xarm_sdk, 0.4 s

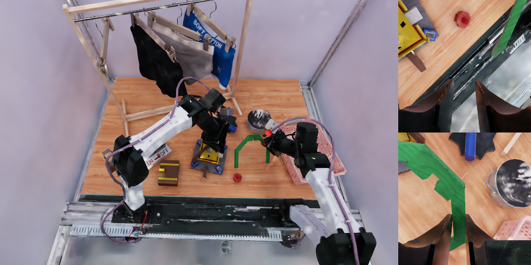R 264 -212 173, 62 61 -50, 78 -57 26, 14. L 215 -27 202, -6 -54 -84, -48 -72 49, 26. Camera -165 40 956, 51 2 -86, 2 -100 -1
right.set_servo_cartesian([264.2, -212.2, 173.1, 152.6, -55.8, 76.7])
right.set_gripper_position(138)
left.set_servo_cartesian([215.4, -26.7, 202.1, 149.6, -12.5, -26.5])
left.set_gripper_position(252)

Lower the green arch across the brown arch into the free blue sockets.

right.set_servo_cartesian([273.5, -155.9, 170.8, 127.7, -54.3, 115.9])
right.set_gripper_position(0)
left.set_servo_cartesian([213.2, -29.7, 207.4, 148.6, -13.2, -27.1])
left.set_gripper_position(258)
